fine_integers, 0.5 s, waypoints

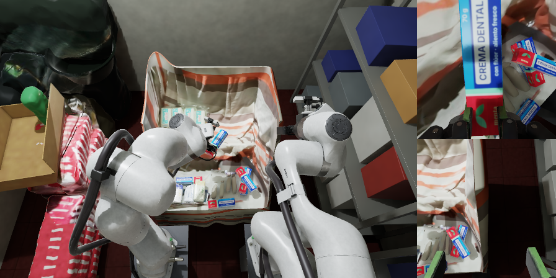R 349 -313 407, 48 -2 -87, -1 -100 2, 91. L 412 -5 128, 8 -41 -91, -60 -75 28, 30. Camera -135 39 1240, 48 -3 -88, -3 -100 1
34895,-31267,40707,30188,9,7808,9057,41241,-544,12803,26188,-8455,2975,2958

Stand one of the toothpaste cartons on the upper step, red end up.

34896,-31267,40710,30188,9,7808,9059,49841,-13807,15890,24034,1005,323,25
